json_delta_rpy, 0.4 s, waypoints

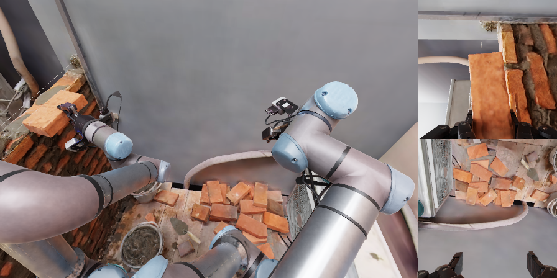R 373 -302 1032, 49 -2 -87, 2 100 -1, 88. L 520 475 1031, 57 82 0, 0 1 -100, 49. Camera -100 -26 1534, 69 -5 -72, -4 -100 3

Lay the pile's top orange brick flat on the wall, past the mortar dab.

{"right": {"position": {"x": 27.3, "y": 51.0, "z": -113.6}, "rotation": {"roll": 4.5, "pitch": 3.0, "yaw": -19.4}}, "left": {"position": {"x": 19.9, "y": 64.9, "z": -8.8}, "rotation": {"roll": 1.1, "pitch": 3.2, "yaw": 7.1}, "grip": 0.10}}
